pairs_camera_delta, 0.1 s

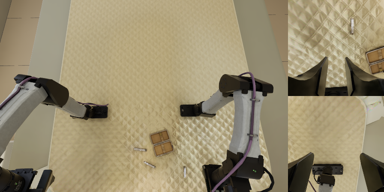R -351 281 475, -1 69 73, -100 2 -3, 87. L 274 334 618, -3 66 75, -100 -7 2, 32. Camera 852, 0 -26 -97

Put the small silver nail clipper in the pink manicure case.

L: position x=-18 y=+23 z=+24 rotation rx=-1.7 ry=-0.1 rz=-0.2 grip=-1
